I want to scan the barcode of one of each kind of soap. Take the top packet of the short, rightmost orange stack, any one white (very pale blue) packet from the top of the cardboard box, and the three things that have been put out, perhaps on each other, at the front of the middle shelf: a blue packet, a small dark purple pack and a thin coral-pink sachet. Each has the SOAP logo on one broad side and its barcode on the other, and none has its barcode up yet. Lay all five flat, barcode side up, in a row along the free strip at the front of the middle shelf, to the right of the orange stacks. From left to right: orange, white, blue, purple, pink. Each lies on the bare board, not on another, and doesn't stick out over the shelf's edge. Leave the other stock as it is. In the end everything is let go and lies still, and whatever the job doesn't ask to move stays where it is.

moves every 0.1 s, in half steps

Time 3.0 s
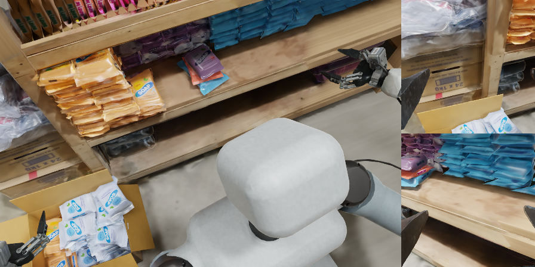C563 R589693410425528560563500578102e651715282 L394693298486526595599503513102e470709179

R471504502506502506500
R441508503512502511500
R420510499513500514500e486508476
R444506498509500509500e500478475
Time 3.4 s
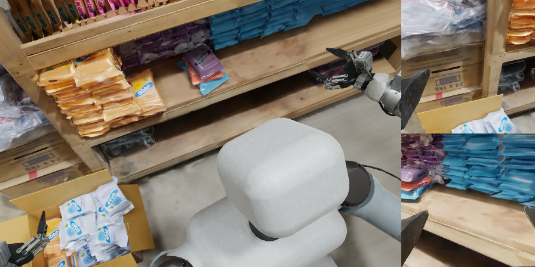C563 R580694411425517564565498576102e649718280 L394693298486526595599503513102e470709179

R446516497506500506500
R437514501510504510500
R420512499513504514500
R443506495509500509500e490514497
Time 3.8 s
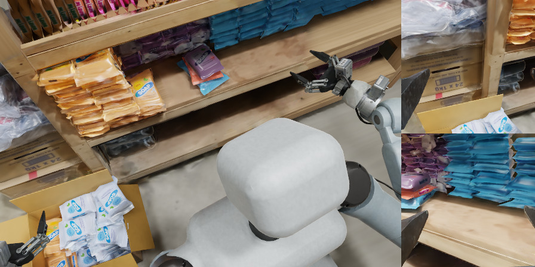C563 R568696411426507567567497574102e647721278 L394693298486526595599503513102e470709179

R443506495507500508500e495512502
R437510501510504510500
R420508496513502514500
R445504496509502509500
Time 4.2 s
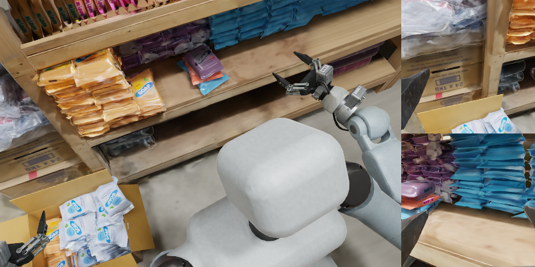C563 R556698412428497569569496572102e645725279 L394693298486526595599503513102e470709179

R444504494509502509500
R436504496512504511500
R422506493510502515500
R445502492506500510500
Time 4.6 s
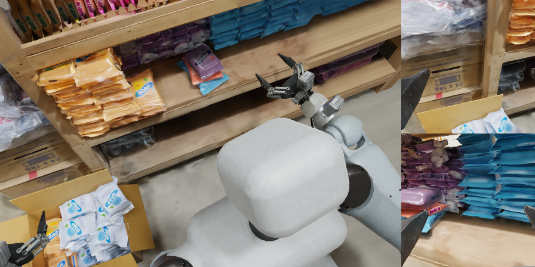C563 R546699412431488571572496569102e643730282 L394693298486526595599503513102e470709179

R444500489508502511500
R436498492512506511500
R421500485510504515500
R446498490506502510500
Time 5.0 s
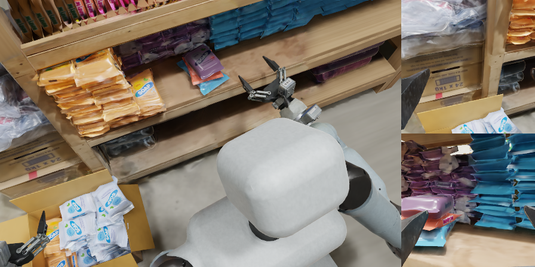C563 R534700411435478573575495566102e640737288 L394693298486526595599503513102e470709179

R448496487504502509500
R440494485507508508500
R430492477505508512500
R449492481504504509500
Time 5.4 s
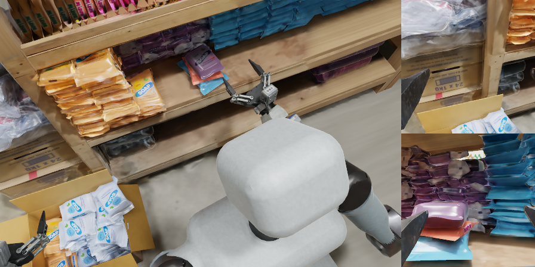C563 R523699408440471575579497562102e632747293 L394693298486526595599503513102e470709179

R459490484502504505500
R464492487500506504500
R465490485500504504500
R473492487500504504500
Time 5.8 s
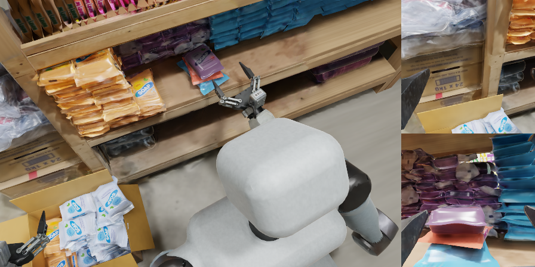C563 R515698405444469577581499558102e624753294 L394693298486526595599503513102e470709179

R478492490
R482494492501502503500
R487494495
R489498496
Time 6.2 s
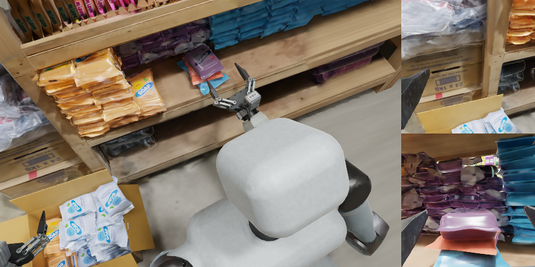C563 R512696403446467577582500557102e620756295 L394693298486526595599503513102e470709179

R490500497500502500500
R489500496
R489500496499502502500e496506516
R492500498e502502517
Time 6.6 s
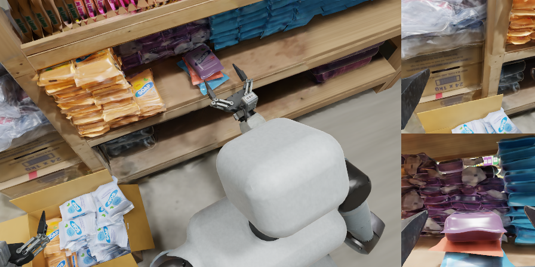C563 R510696402447467578583501556102e618757296 L394693298486526595599503513102e470709179

R494500499
hold
hold
hold
R487514518494500494500
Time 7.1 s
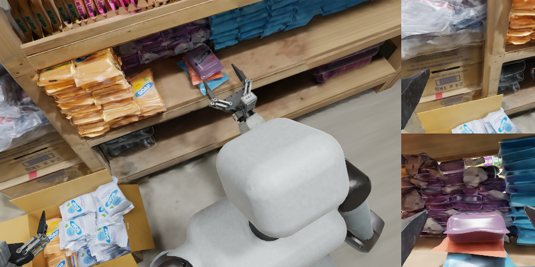C563 R509696402447467578583501556102e618757297 L394693298486526595599503513102e470709179

R475526536485500489500
R472524542480500487500
R474520538478500486500
R480510532480500487500
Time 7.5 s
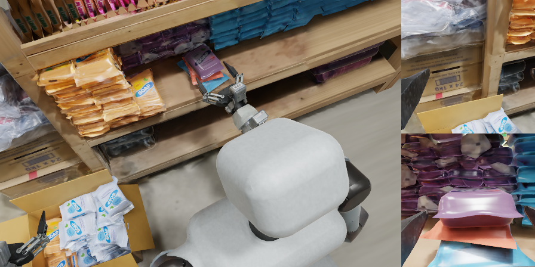C563 R503704411444488582583500556102e609763306 L394693298486526595599503513102e470709179

R483504527483502490500e467516571
R494496515493502496460e489504551
R495492502501498498460
R498498499500498500460
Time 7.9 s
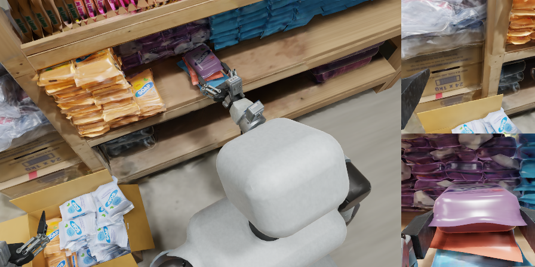C563 R501704413444494583583500556076e606764314 L394693298486526595599503513102e470709179

R500498500500500500460
R500498500500500500460
R500498500500500500460
R501498498500500500460
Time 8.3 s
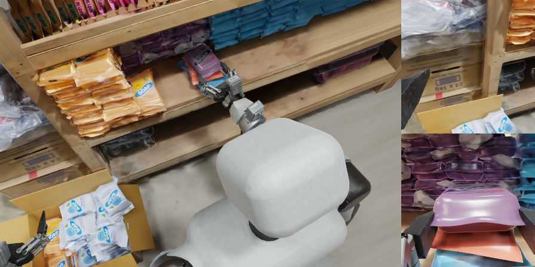C563 R501704414444494583583500556075e606764314 L394693298486526595599503513102e470709179

R509466489513500510490
R514436478526500519490
R509458484518500513490
R501492494
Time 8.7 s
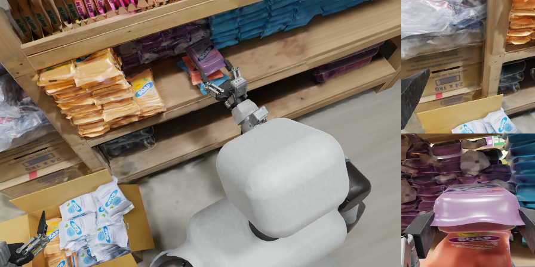C563 R503696411445480582583501556075e610763312 L394693298486526595599503513102e470709179

hold
hold
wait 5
R524502514503500495490
R551504528506500490490
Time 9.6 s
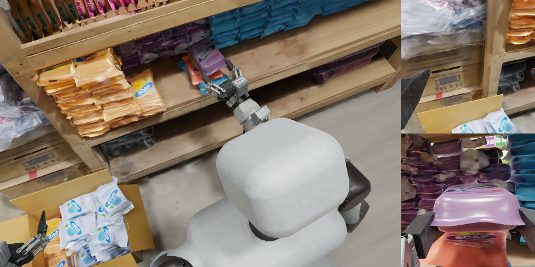C563 R506697412444481581582498557075e613761312 L394693298486526595599503513102e470709179

R562502537506502490490
R563500535506504490490
R567500535505504487490
R564500533504504489490
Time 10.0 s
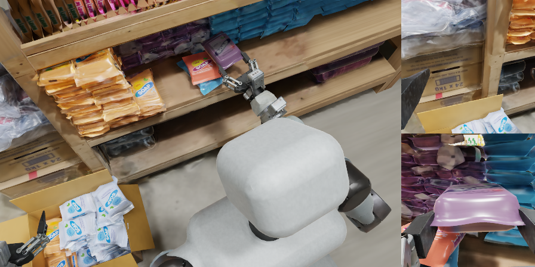C563 R518697419443482581582489555075e625755311 L394693298486526595599503513102e470709179

R566498533504504489490
R568500534502504488490
R568502534503506486490
R567500531504504489490
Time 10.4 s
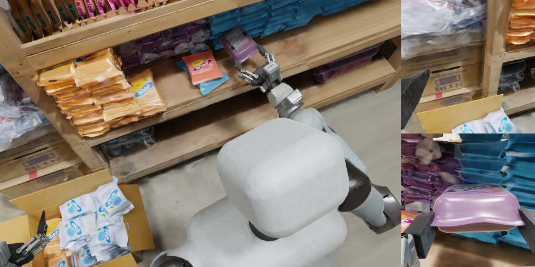C563 R529697424443485581582481554075e632749308 L394693298486526595599503513102e470709179

R569502532502504488490
R568502534502506488490
R541500521526510457490
R517502510549514429490
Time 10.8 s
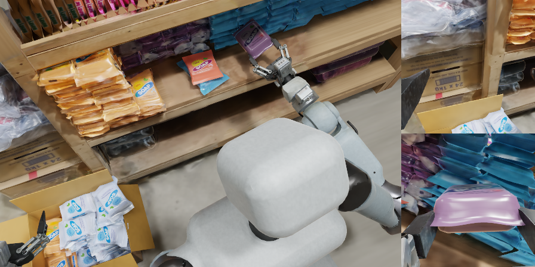C563 R540696429444487582579462548075e639742306 L394693298486526595599503513102e470709179

R501504503554514420490
R501504503554514420490
R503502502555514418490
R503502502555514418490
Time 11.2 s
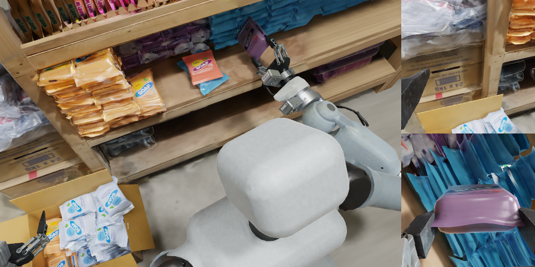C563 R539697428444487582534406508075e653722314 L394693298486526595599503513102e470709179

R502500501556514421490
R502500501556512421490
R503502502554514420490
R507500504556516421490
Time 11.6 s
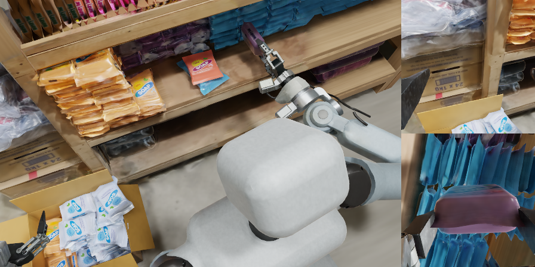C563 R538698428444486581481406471075e659706320 L394693298486526595599503513102e470709179

R503498502556514421490
R502498501556514421490
R503494502556514421490e503468515
R502494501556514421490e501476510
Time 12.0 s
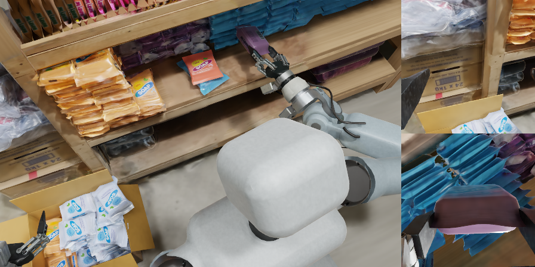C563 R538700428443486581427462443076e661696324 L394693298486526595599503513102e470709179

R531502515530512450490
R554512526506512478490
R565512532500514488490
R563510531500512488490
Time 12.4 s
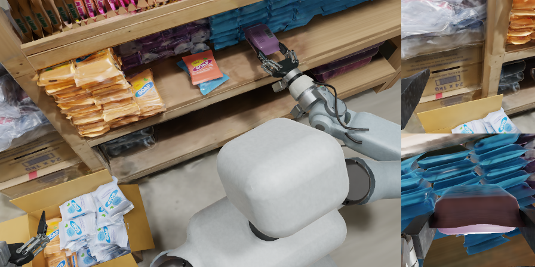C563 R547703432447493584418482446076e662696318 L394693298486526595599503513102e470709179

R566512530499512486490
R566510530499512486490
R564512529500512484490
R567514531499514481490
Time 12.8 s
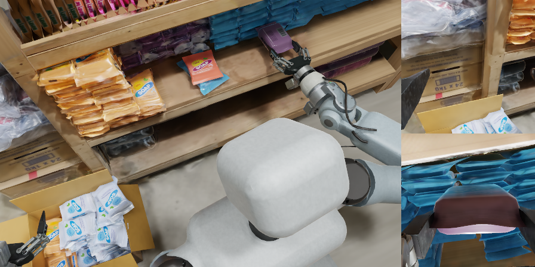C563 R559708437453501588412492453076e662696312 L394693298486526595599503513102e470709179

R558512528499514486490
R539518524500510488490
R524530523500508488490
R512536523498506495490
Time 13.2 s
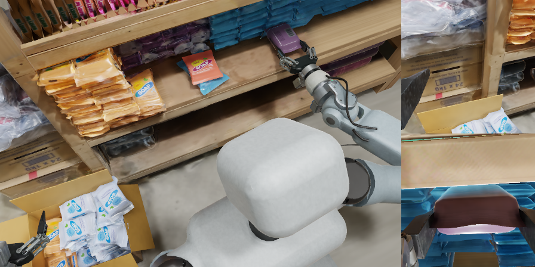C563 R565713442459506591409499459076e662695312 L394693298486526595599503513102e470709179

R499536518
R500518512502500501515
R503504506502500501515e501490510
R504500505499502502512e502490505
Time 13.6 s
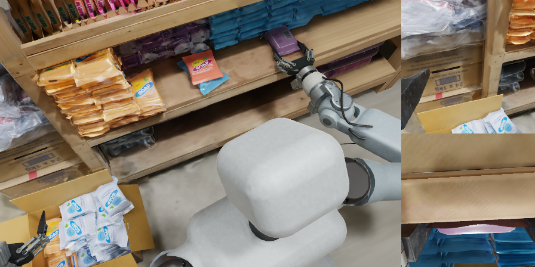C563 R565717443459506591409499459087e662693316 L394693298486526595599503513102e470709179

R505500503
R503498502
hold
hold
R508454491
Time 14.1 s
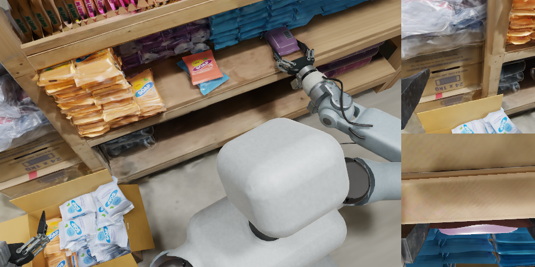C563 R566716443460507591408499460089e662693316 L394693298486526595599503513102e470709179

R512406479
R504420484
R497464494506498501500
hold
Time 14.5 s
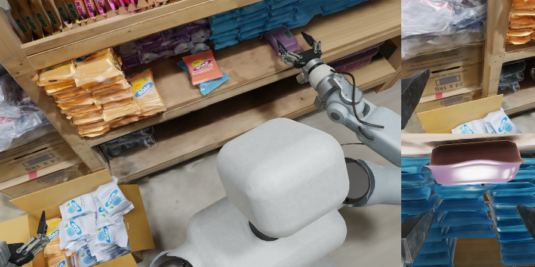C563 R566705441460506591409499460089e662695310 L394693298486526595599503513102e470709179

hold
hold
hold
R480494482503496511500
R457484462506490522500
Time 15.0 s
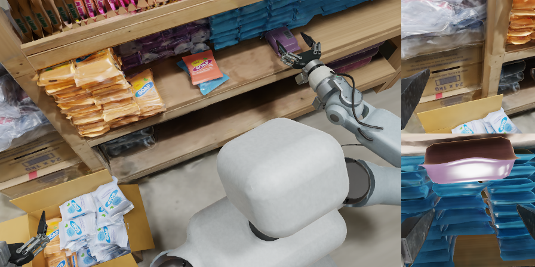C563 R566704440459503591409496459089e662695309 L394693298486526595599503513102e470709179

R451486456504486521500
R450486458505488519500
R446484458508488523500
R442488456506488522500
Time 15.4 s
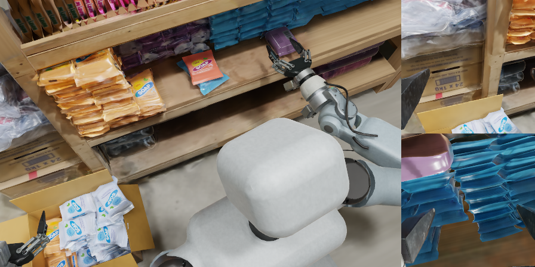C563 R554700430451490587415483450089e662696309 L394693298486526595599503513102e470709179

R443488459506488522512
R439486457508488523512
R438488456506488522508
R461496471480484548500
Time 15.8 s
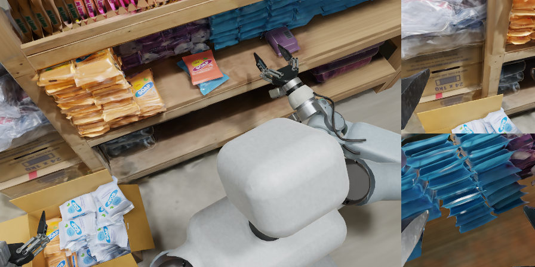C563 R544698423447479582425467443100e662697316 L394693298486526595599503513102e470709179

R485500489454480573500
R500494500451480580500e486572455
R499490497452480581500e478594446
R498490499451480583500
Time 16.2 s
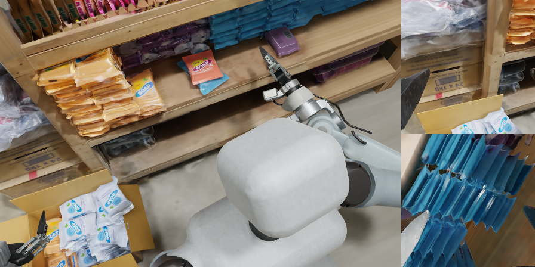C563 R543697422447479582469415458100e659709309 L394693298486526595599503513102e470709179

R498492499450480582500
R500494500451480580500
R500492500452480581500
R502494501450480582500
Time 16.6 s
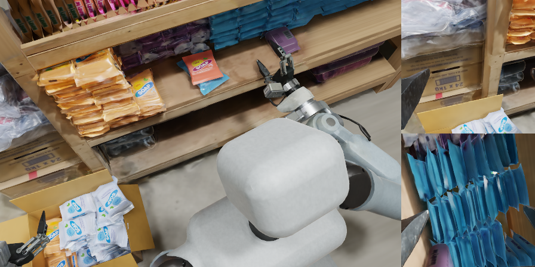C563 R543696422448479583531405496100e651724301 L394693298486526595599503513102e470709179

R502494501451482580500
R502494501451482580500
R498494499450480582500
R498492499452480581500
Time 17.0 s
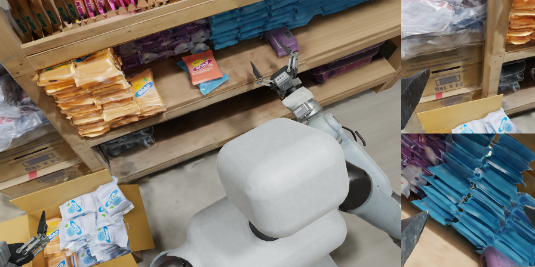C563 R544696422448480583576445535100e641738295 L394693298486526595599503513102e470709179

R498492499452480581500
R471498498473492552500
R444502494494504522500
R421504485498502515500
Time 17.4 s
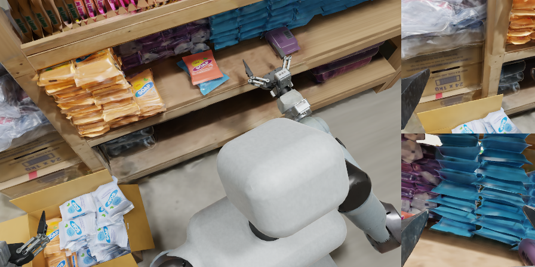C563 R538697422452478585587478543100e630749295 L394693298486526595599503513102e470709179

R445500488499500511500
R449500485497502510500
R442504481494508510500
R424502471493506512500
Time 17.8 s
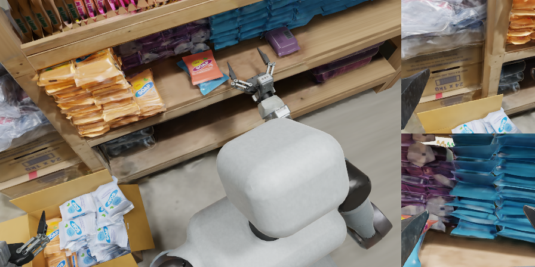C563 R527698419458477588591486540100e620756299 L394693298486526595599503513102e470709179

R447496480497502510500
R452500475493502508500
R447510468488506505500
R436508459487504507500e446526522
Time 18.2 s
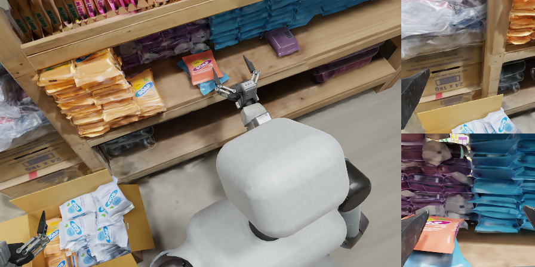C563 R517700414463481591593492536100e608763301 L394693298486526595599503513102e470709179

R455498470492502507500e472514533
R463500472494502503500
R468506475492502502500
R478504483e492504527 Le500500500
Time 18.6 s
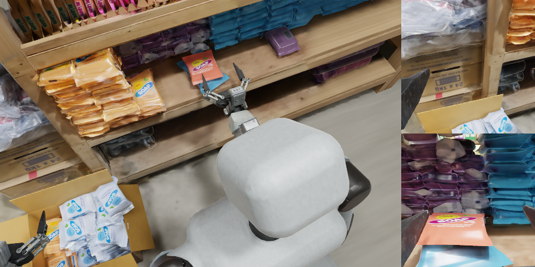C563 R510701409465486593594497535100e602765304 L394693298486526595599503513102e470709179

R485502487497502501500e500502537
R489498491e502500533 Le500500500
R491500495e507498532 Le500500500
Re517494535 Le500500500
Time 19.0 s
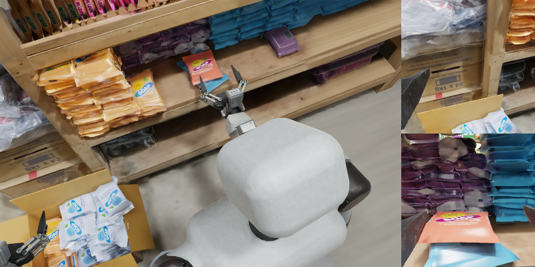C563 R509701408466487593594497534100e603765311 L394693298486526595599503513102e470709179

R490502494497500501500
R490500494e497500526 Le500500500
R495500497e510496535 Le500500500
R494500494
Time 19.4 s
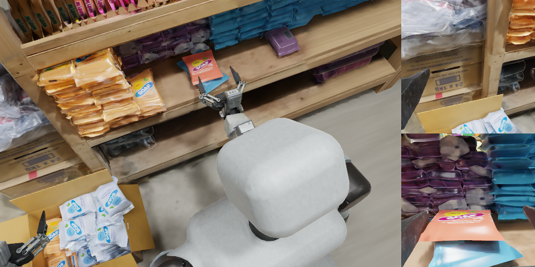C563 R508702407467488593594498533100e604765316 L394693298486526595599503513102e470709179

R492500493e501498523 Le500500500
R495500497e505496532 Le500500500
R493498496498500499500
R493498496e494498527 Le500500500
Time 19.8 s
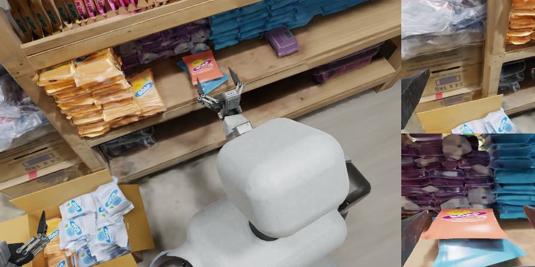C563 R507702406467489594594498533100e604764321 L394693298486526595599503513102e470709179

R491500495
R495498497e501496526 Le500500500
Re505494532 Le500500500
R495498497499502502500
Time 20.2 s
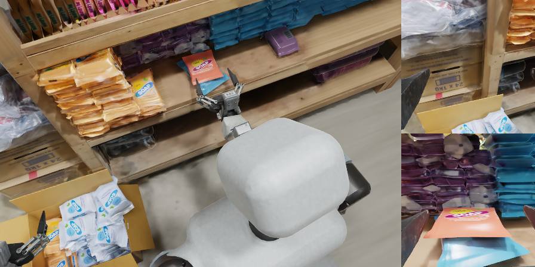C563 R506702405467489594594498533100e604764326 L394693298486526595599503513102e470709179

R495498497e495498525 Le500500500
R493502496e496498523
R495500497e502494524 Le500500500
R494502494498500499500
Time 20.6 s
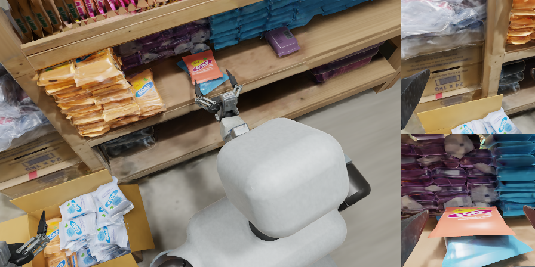C563 R505702405468490594595499532100e603763329 L394693298486526595599503513102e470709179

R495500497e496496523 Le500500500
R493500496
R495496497
hold
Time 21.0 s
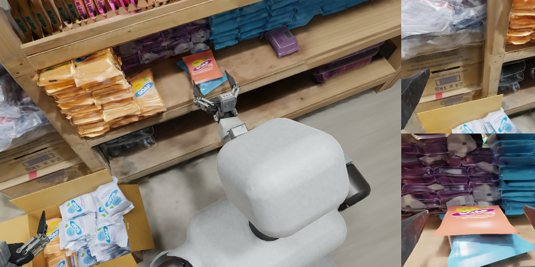C563 R504702404468491594595499532100e602763332 L394693298486526595599503513102e470709179

hold
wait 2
R493518521491500500500
R486536541483500497500
R493524533490502497500
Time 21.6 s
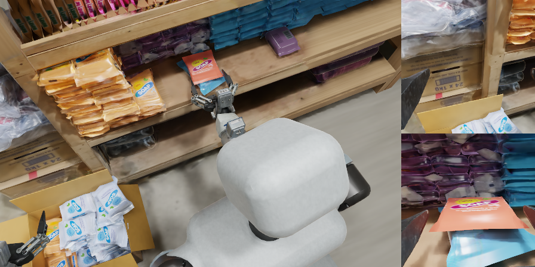C563 R502706408467497594594500533100e600764331 L394693298486526595599503513102e470709179

R495518529490502497500e485498526
R491522529484500496500e480496535
R498508524491500495500
R501498510498500499460
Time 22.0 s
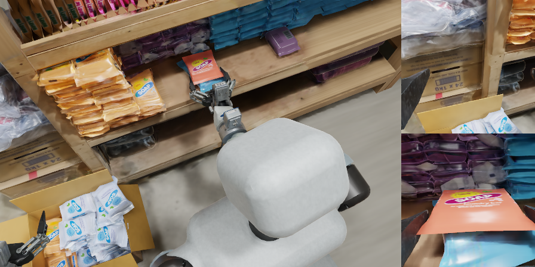C563 R501710413468505594595500533096e596764336 L394693298486526595599503513102e470709179

R501500503500500500460
R499500502500500500460
R499500502500500500460
R500500500500500500460
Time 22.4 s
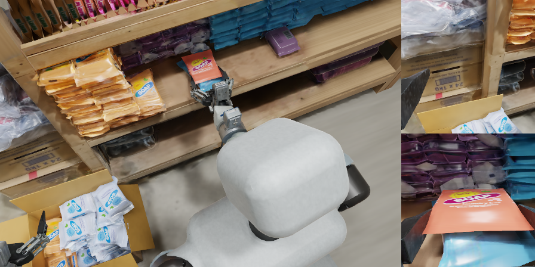C563 R501710413468505594595500532091e596764336 L394693298486526595599503513102e470709179

R504470489507500504490
R508440477515500506490
R507450483513500505490e502492524
R502480492e504494518
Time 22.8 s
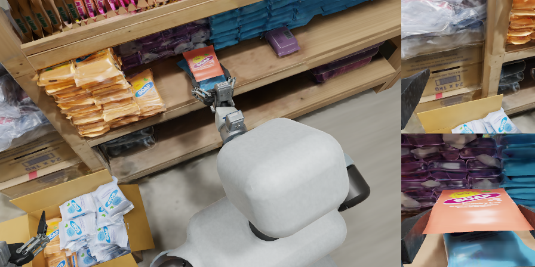C563 R502703410468498595595500532091e596763338 L394693298486526595599503513102e470709179

R499494497
R501496498
R502496501
R500496500
R501496498
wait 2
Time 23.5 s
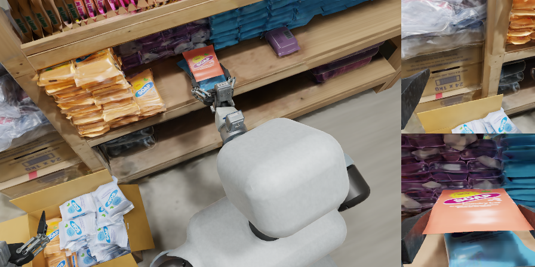C563 R502702410468498595595500532091e599761340 L394693298486526595599503513102e470709179

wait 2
R528496511508496502490
R555494524515494502490
R574494532519494499490
R543498517512496500490
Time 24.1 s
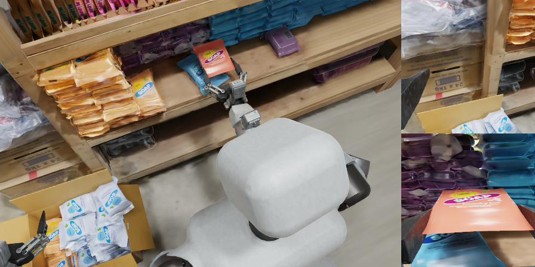C563 R511701414464488592593498536091e620751340 L394693298486526595599503513102e470709179

R544502516510498499490
R556500518512494500490
R573500525514496496490
R545500514509498496490
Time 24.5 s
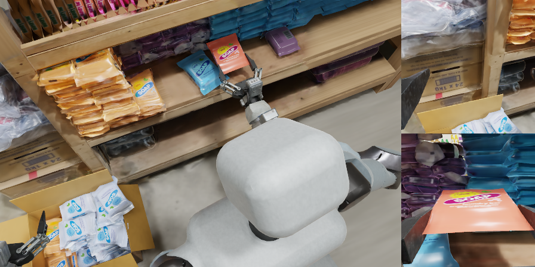C563 R521701417461481590592495539091e638738339 L394693298486526595599503513102e470709179

R543504508507498495490
R560506508507496495490
R572506511509496491490
R543506506506496494490
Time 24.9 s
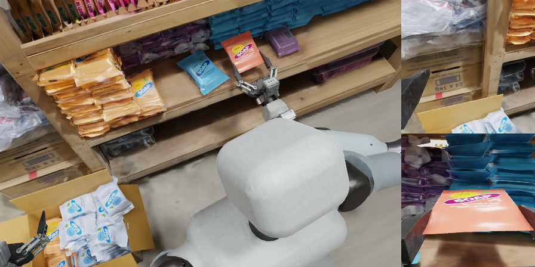C563 R533700419457476587590490542091e654712336 L394693298486526595599503513102e470709179

R544506504502498492490
R563504503503498490490e542396450
R565502498504494489490e538460370
R553504500502500492490
